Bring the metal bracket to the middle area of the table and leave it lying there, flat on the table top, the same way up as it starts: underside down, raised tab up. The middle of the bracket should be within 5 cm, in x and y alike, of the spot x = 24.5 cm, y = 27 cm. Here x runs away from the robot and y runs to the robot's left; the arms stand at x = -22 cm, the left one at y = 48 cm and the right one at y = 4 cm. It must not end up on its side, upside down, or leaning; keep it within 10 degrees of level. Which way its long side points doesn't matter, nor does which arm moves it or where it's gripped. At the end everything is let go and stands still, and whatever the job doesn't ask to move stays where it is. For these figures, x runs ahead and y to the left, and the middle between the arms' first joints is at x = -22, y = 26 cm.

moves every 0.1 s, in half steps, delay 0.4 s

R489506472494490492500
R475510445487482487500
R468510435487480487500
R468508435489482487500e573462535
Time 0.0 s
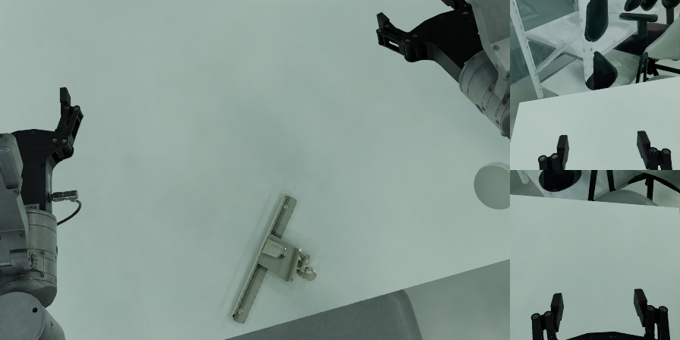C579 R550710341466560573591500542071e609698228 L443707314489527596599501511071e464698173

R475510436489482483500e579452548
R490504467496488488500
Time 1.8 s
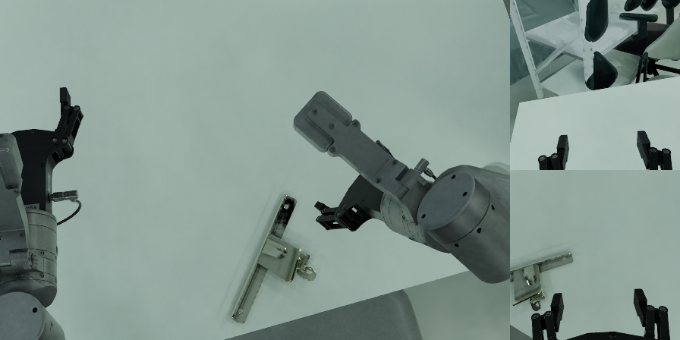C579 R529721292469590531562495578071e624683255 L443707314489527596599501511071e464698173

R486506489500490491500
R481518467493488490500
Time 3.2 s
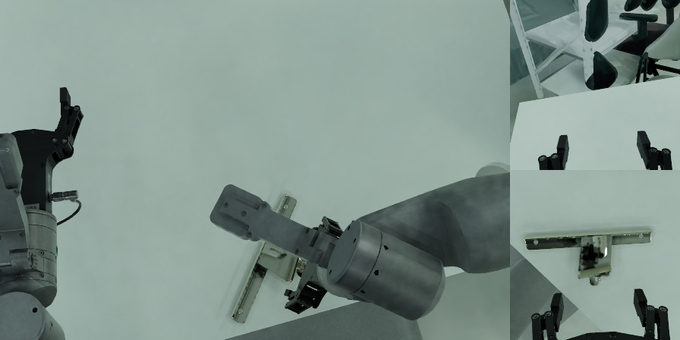C579 R519732270480598510542499591071e608663287 L443707314489527596599501511071e464698173

R498498505
hold
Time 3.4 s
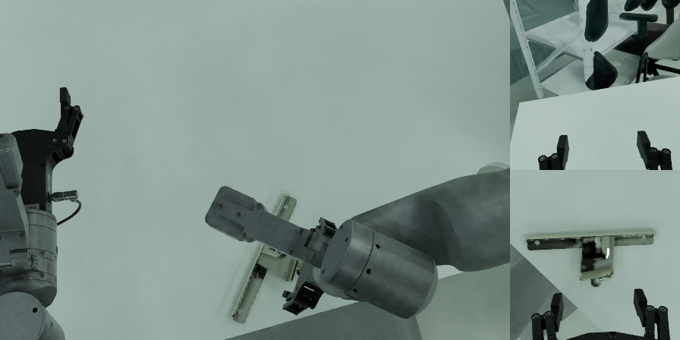C579 R518733269481598508540500592071e607662288 L443707314489527596599501511071e464698173

hold
hold
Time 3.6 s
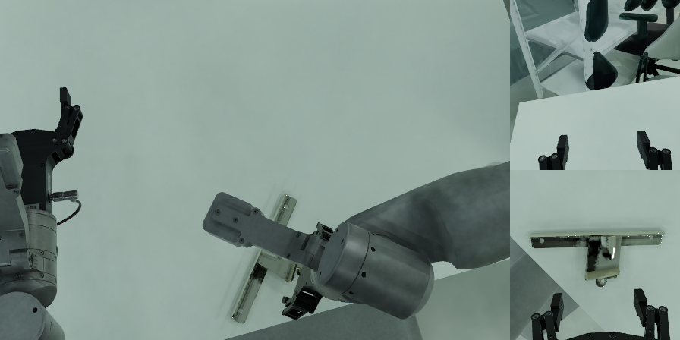C579 R518734269481598507539500592071e605659290 L443707314489527596599501511071e464698173

R495524507499498498500
R493548512499496498500
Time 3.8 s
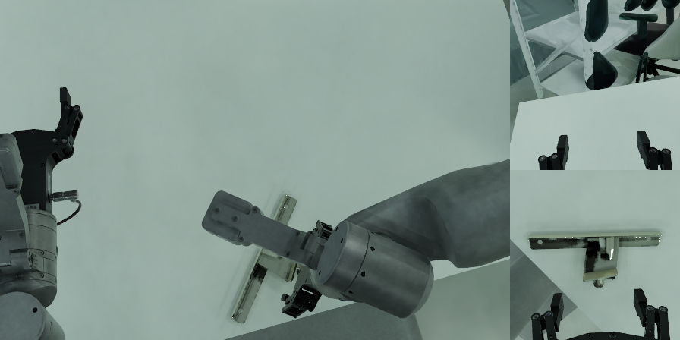C579 R518734269481598508539500592071e605659290 L443707314489527596599501511071e464698173

R496558506499498498492
R498558496497500499492
R499544494497500499487e491508500
R502532495497500499492e490500503
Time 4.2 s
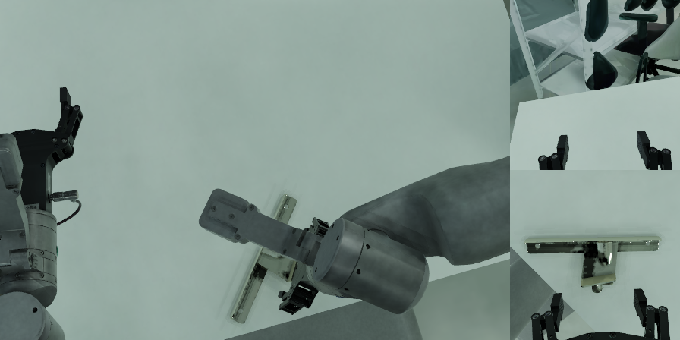C579 R517737271481598508538500592071e604659290 L443707314489527596599501511071e464698173

R500512500500500500460
R501504502500500500460
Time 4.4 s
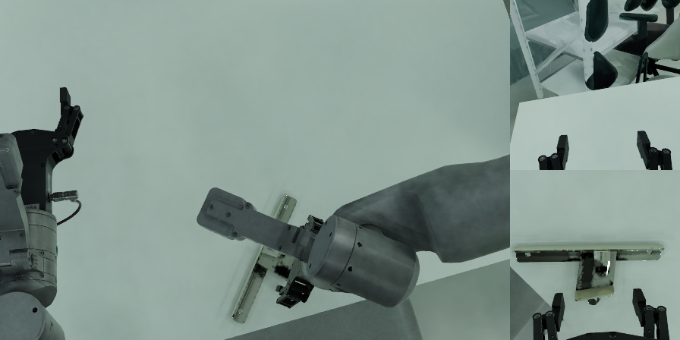C579 R516742272481598508537499593067e603661289 L443707314489527596599501511071e464698173

R500500500500500500460
R500500500500500500460
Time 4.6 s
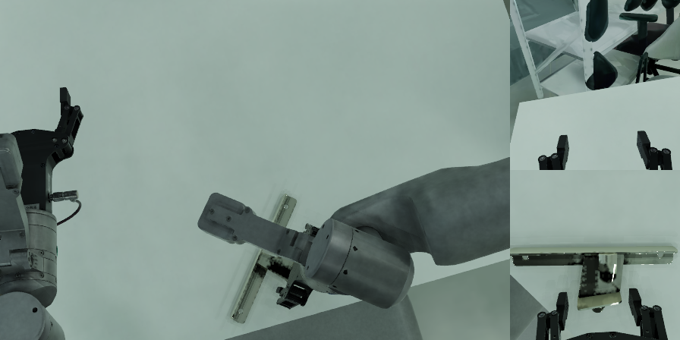C579 R516746271481598507537500593059e603663289 L443707314489527596599501511071e464698173

R502500499500500500460
R502500499500500500460
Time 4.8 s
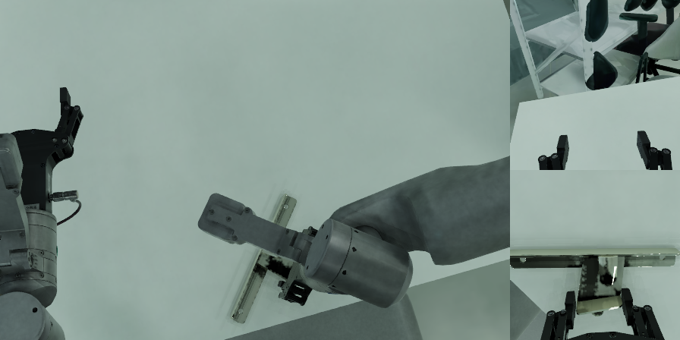C579 R516747271481598507537500593045e602662289 L443707314489527596599501511071e464698173

R500488500
R500476500
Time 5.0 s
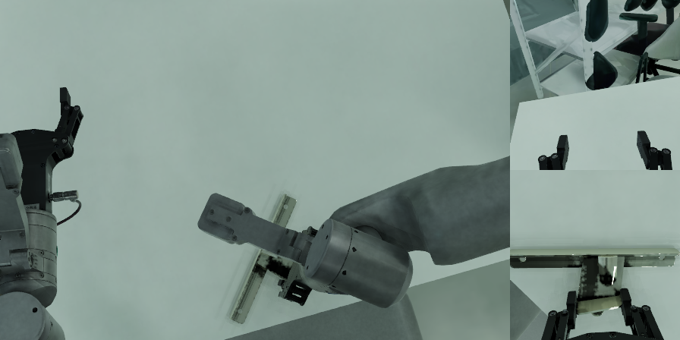C579 R516747271481598507537500593043e602662289 L443707314489527596599501511071e464698173

R495458509
R495448516
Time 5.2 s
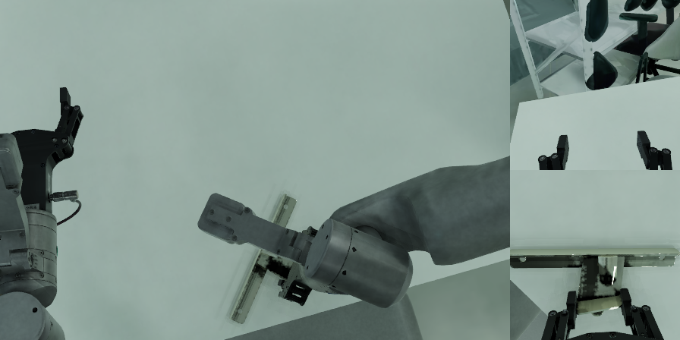C579 R516747271481598507537500593043e602662289 L443707314489527596599501511071e464698173

R494464514
R495484509e495486507
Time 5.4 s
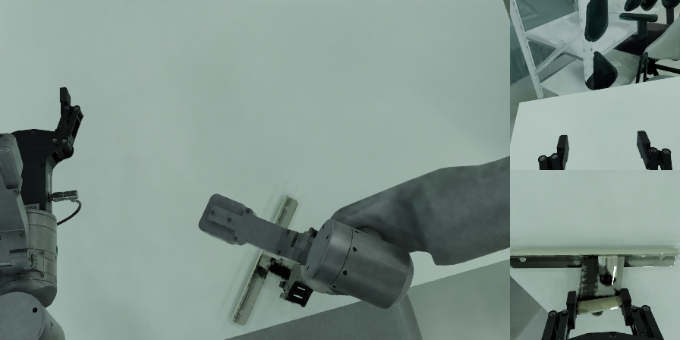C579 R516747270482598507538501593043e602662289 L443707314489527596599501511071e464698173

R499496503e496492504
R498498501
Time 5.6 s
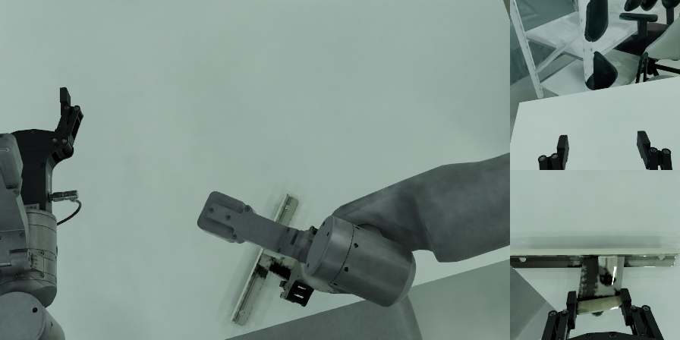C579 R516742271482598506538501593043e603660290 L443707314489527596599501511071e464698173

hold
hold
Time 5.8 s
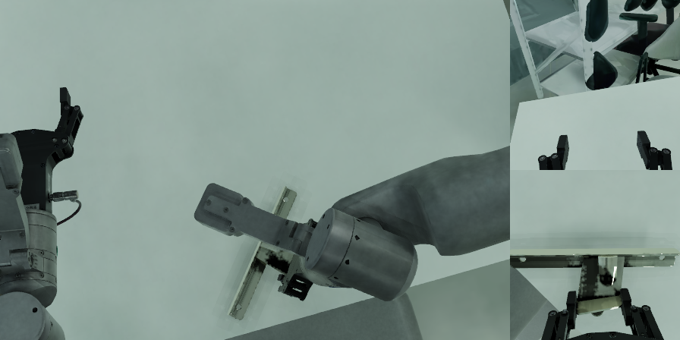C579 R516739272482598507538501593043e603658291 L443707314489527596599501511071e464698173

hold
R489494528
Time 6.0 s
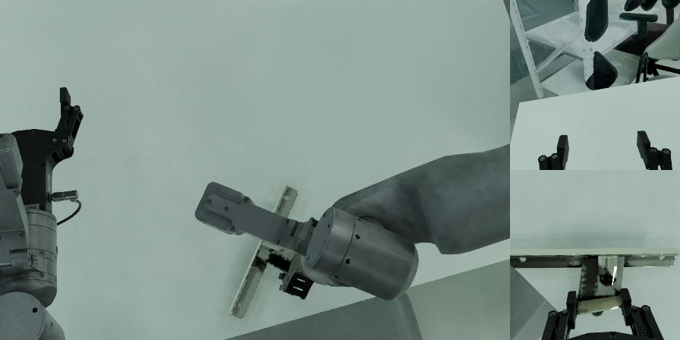C579 R516739273482598507538500593043e603658292 L443707314489527596599501511071e464698173

R479490557
R482490558
R483492555
R479494562
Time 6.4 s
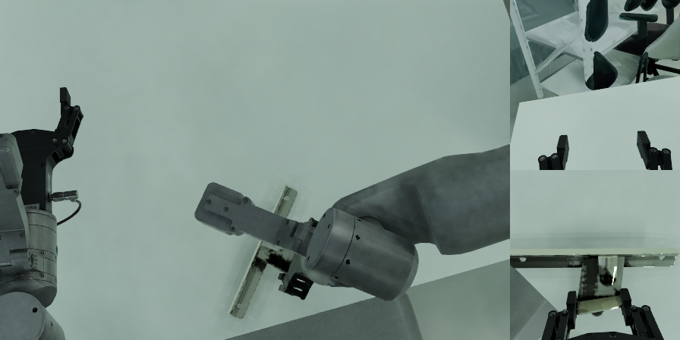C579 R516739273481598506537501593043e602657292 L443707314489527596599501511071e464698173

R475492579e477474516
R485494550e480472514
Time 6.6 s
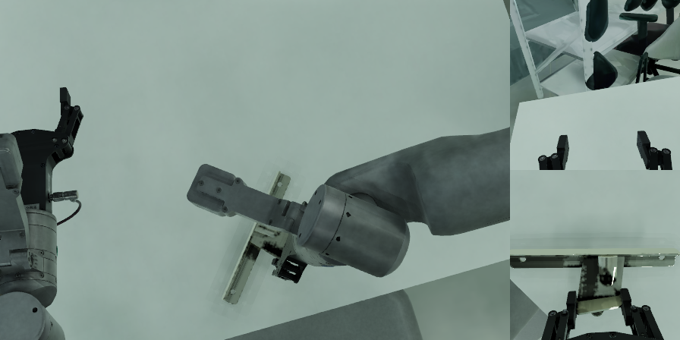C579 R514738278481598506537501593043e602656292 L443707314489527596599501511071e464698173

R485496552
R481498561
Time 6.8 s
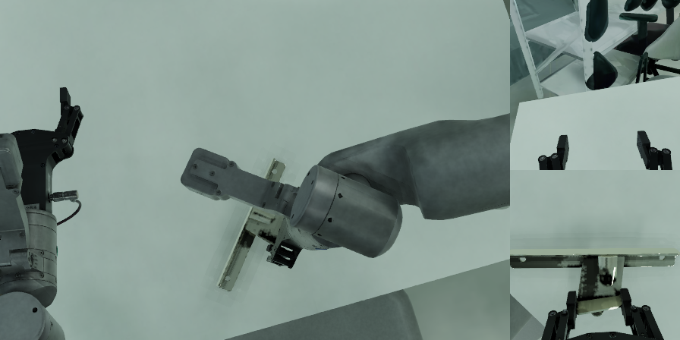C579 R512738283481598506537501593043e601655293 L443707314489527596599501511071e464698173

R475496577
R484496548
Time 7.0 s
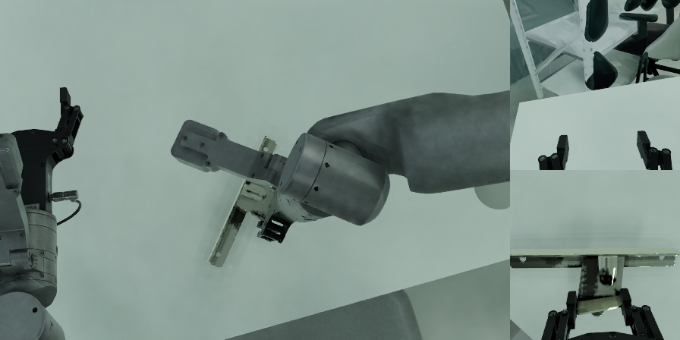C579 R509737289481598506537501593043e599653294 L443707314489527596599501511071e464698173

R485498547e473470513
R480500559e465464515
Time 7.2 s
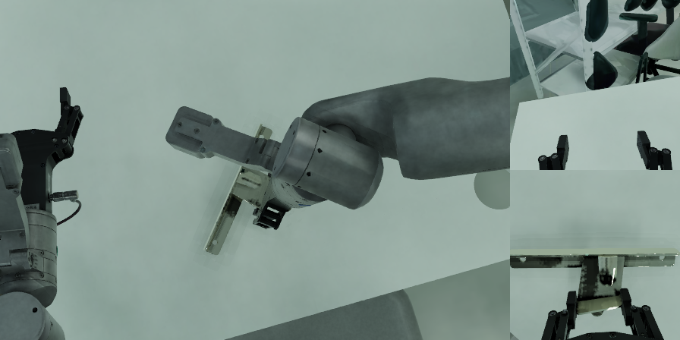C579 R508737294481598506537501593043e597651295 L443707314489527596599501511071e464698173

R477494585
R485496552
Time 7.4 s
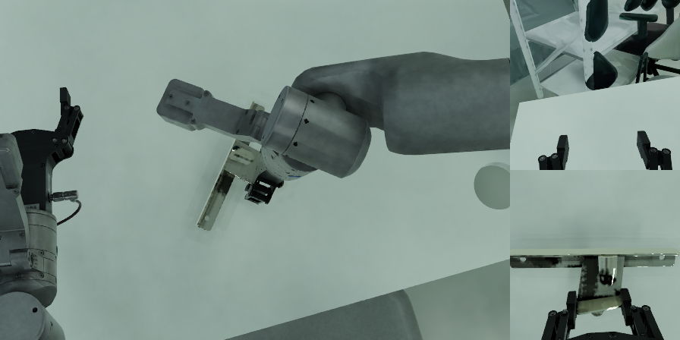C579 R506737300481598507537501593043e595650296 L443707314489527596599501511071e464698173

R486506545
R482510554e459476507
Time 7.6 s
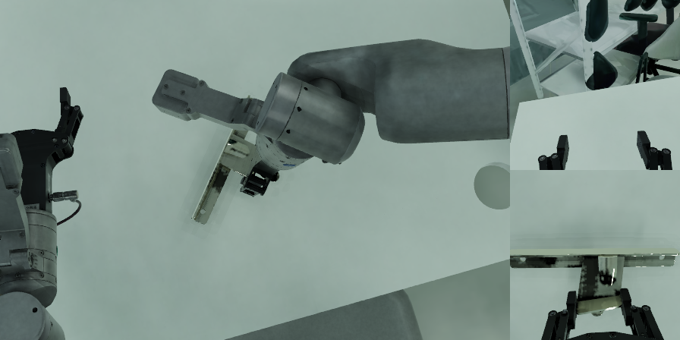C579 R504737304481598505537502593043e593648297 L443707314489527596599501511071e464698173

R483510560e453470508
R486502554
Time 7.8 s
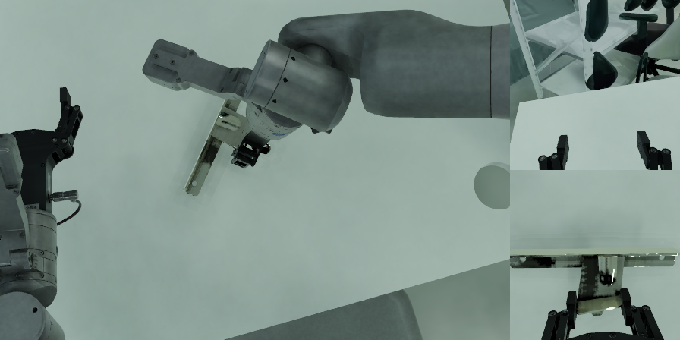C579 R502737311481598507537501593043e589646298 L443707314489527596599501511071e464698173

R489512537
R495522522
